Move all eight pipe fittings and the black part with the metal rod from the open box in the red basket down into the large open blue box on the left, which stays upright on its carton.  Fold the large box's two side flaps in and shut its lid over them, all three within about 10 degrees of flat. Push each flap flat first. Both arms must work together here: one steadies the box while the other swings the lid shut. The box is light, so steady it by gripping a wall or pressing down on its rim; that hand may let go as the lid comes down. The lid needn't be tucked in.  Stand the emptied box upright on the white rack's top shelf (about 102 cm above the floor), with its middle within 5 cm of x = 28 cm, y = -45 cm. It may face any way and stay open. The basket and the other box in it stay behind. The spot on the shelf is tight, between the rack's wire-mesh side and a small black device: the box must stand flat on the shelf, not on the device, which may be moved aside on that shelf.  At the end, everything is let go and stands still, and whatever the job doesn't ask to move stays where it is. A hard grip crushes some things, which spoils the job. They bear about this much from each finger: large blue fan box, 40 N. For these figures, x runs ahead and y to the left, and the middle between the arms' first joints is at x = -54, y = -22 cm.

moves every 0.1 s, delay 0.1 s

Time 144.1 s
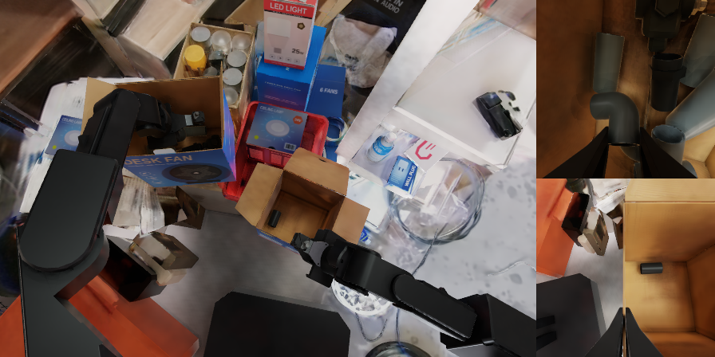C574 R509669256442577527542500591002e608636211 L431675329499599517520517403026e425597256

L501506498
L501506498
L501506498
L501506498
L501506498
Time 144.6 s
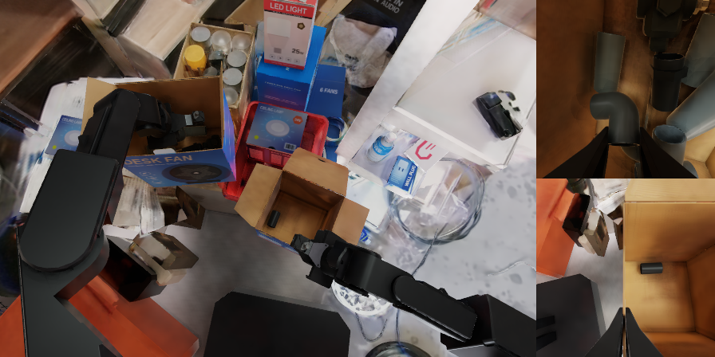C574 R509668256441577527542500591002e608636211 L431675329499599517520517404026e425597256

L501506498
L501506498
L501506498
L501506498499500501514
L500506498499500501514
L501505498499500501513
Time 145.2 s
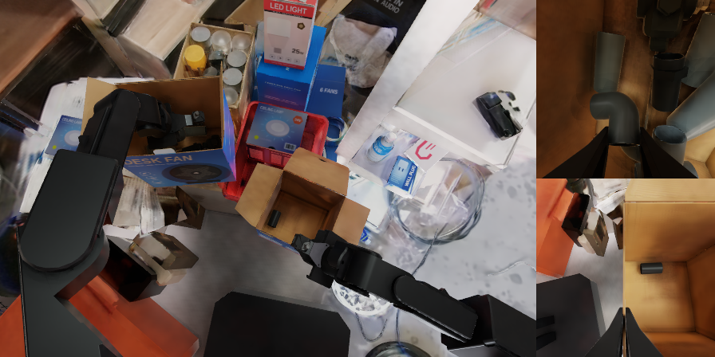C574 R509668256442577527542500591002e608636211 L430677329498599517520517403036e425597256

hold
L501497501
L501497501
L501498501
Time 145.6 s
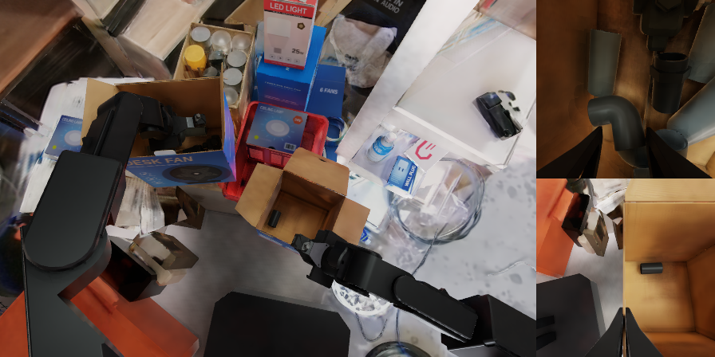C574 R509668256442577527542500591002e608636211 L430678329498599516520516403038e425598256

L501489500
L501480498
L500458495502501499500
L496440494504500498500
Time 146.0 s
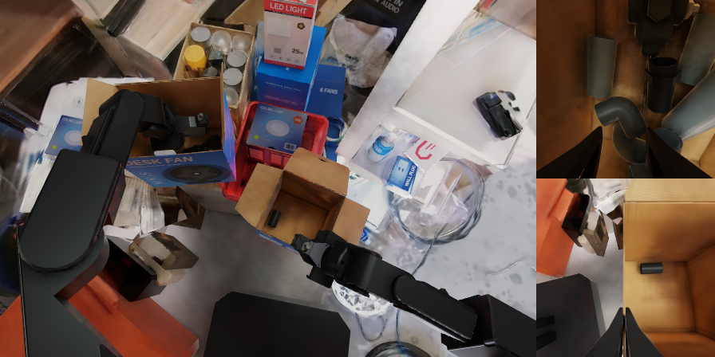C574 R509668256442577527542500591002e608636211 L433672327496599514519515403038e422593254

L495428497510500498500
L502427498515501499500
L511428493514503498500e458474471
L511427492513504498500e466479473
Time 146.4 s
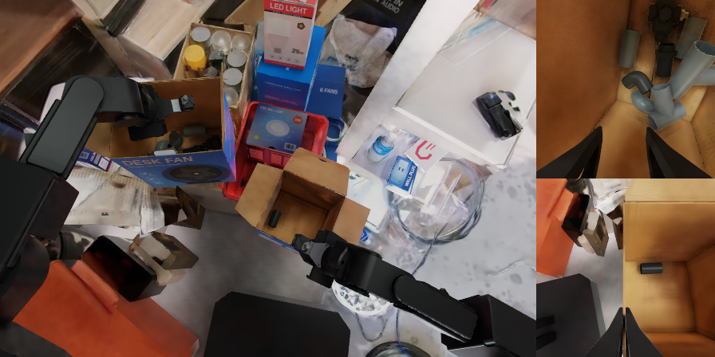C574 R509668256442577527542500591002e608636211 L430648326494596528521528406038e409581247

L508426494513502497500
L503424493513501499500
L515433483512501499500
L528445471509501498500
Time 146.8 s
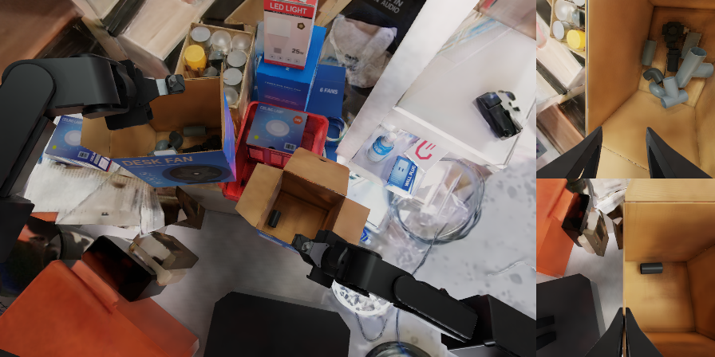C574 R509668256442577527542500591002e608636211 L434621324495590542520543412038e400572238

L544464459506503499500
L551473456505503500500
L557485454502506500500
L559489456501506500500
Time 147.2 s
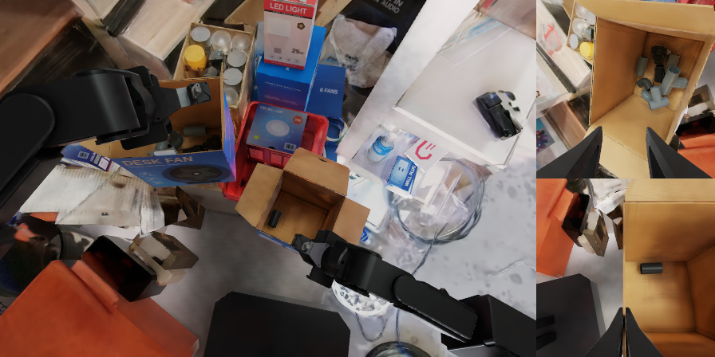C574 R509668256442577527542500591002e608636211 L449609309495588548522547415038e398567233

L562498462493511502500
L569504465486518502500e540478517
L565510476486516502500e549480520
L556515482486512504500
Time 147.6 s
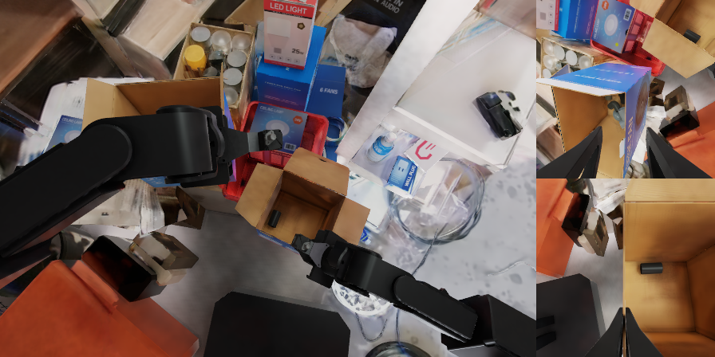C574 R509668256442577527542500591002e608636211 L479612292501595531503531405038e410562239

L551525484483512502500
L550536486482513502500
L540551489479514500514e549519526
L533557492478516498514e547527524
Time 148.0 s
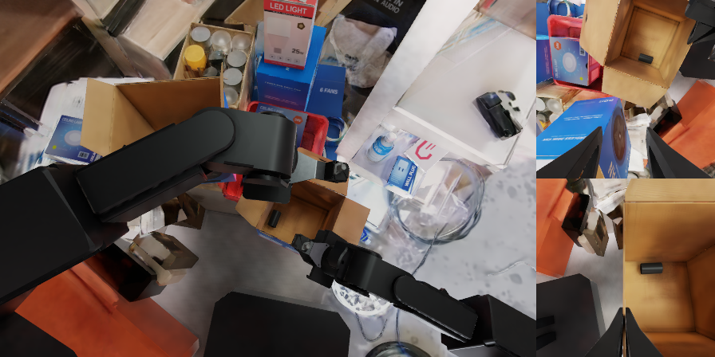C574 R509668256442577527542500591002e608636211 L498622283504600507482508402041e427563247

L522562498480514498519
L521566499479513497513
L513566500485508498509
L506565505494502499500e523541511
